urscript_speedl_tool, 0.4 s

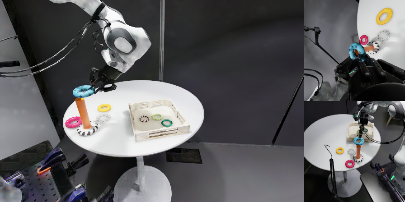R -273 294 642, -74 67 0, 67 74 5, 26. Camera 530, 0 49 87, 100 1 0

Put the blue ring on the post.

speedl(in_tool([0.005, 0.008, 0.044, 0.00, -0.01, -0.01]), a=5)
rq_move(255)
